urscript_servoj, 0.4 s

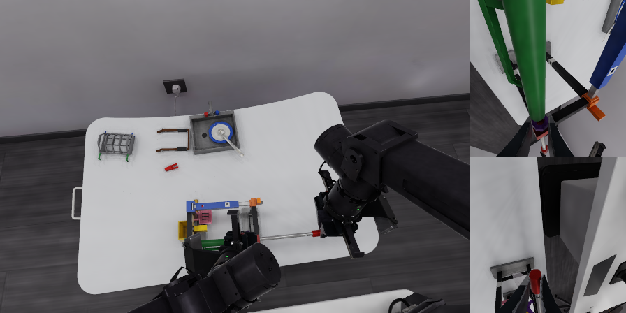R joints 19 92 59 -68 -15 110, 194 -187 145, -32 19 -93, -94 3 33, 11. L joints -69 96 53 -14 -20 -144, 194 -46 143, 46 -35 -82, 86 -4 50, 15. Camera 135 -7 743, 37 -5 -93, -13 -99 0
servoj([0.3325, 1.6096, 1.0237, -1.1812, -0.2705, 1.9216]) # right
rq_move(222) # right
servoj([-1.1965, 1.6754, 0.9310, -0.2487, -0.3459, -2.5203]) # left
rq_move(212) # left

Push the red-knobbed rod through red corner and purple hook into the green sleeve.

servoj([0.3424, 1.6135, 1.0267, -1.1783, -0.2747, 1.9318]) # right
rq_move(255) # right
servoj([-1.1975, 1.6782, 0.9286, -0.2393, -0.3462, -2.5249]) # left
rq_move(255) # left
